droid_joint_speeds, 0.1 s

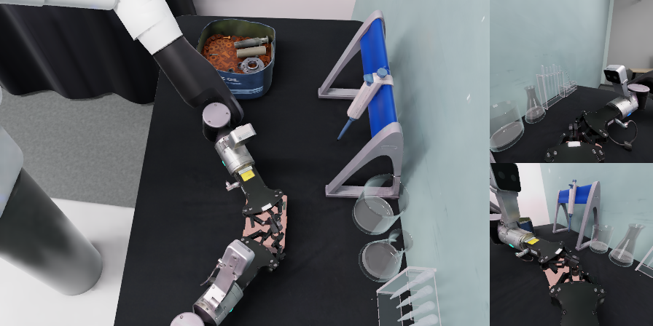R joints 51 28 -87 -55 63 -24 21, 559 -2 69, 53 83 -17, 85 -53 0, 15. L joints -62 29 107 -61 -76 -30 -14, 561 9 93, 58 -80 -15, -81 -58 -1, 3. Camera 533 -286 888, -6 48 -88, 99 12 0

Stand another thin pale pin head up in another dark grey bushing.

[0.00, 0.00, 0.00, 0.00, 0.00, 0.00, 0.00, 1.00, 0.04, -0.04, 0.00, 0.07, 0.00, -0.03, -0.02, 1.00]
